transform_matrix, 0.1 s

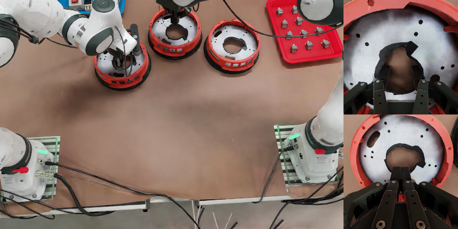R 511 -51 108, -1 1 -100, -55 -84 0, 0. L 377 181 13, 0 1 -100, -100 -9 0, 45. Camera -249 8 1085, 34 -2 -94, -7 -100 0
right matrix: 0.838 -0.546 -0.006 0.511 -0.546 -0.838 0.006 -0.051 -0.008 -0.002 -1.000 0.108; gripper: 0.000
left matrix: 0.088 -0.996 0.003 0.377 -0.996 -0.088 0.007 0.181 -0.007 -0.003 -1.000 0.013; gripper: 0.045

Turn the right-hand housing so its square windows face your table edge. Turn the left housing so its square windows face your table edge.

right matrix: 0.839 -0.544 -0.004 0.510 -0.544 -0.839 0.006 -0.053 -0.006 -0.003 -1.000 0.081
left matrix: 0.088 -0.996 0.003 0.378 -0.996 -0.088 0.007 0.181 -0.006 -0.003 -1.000 0.013
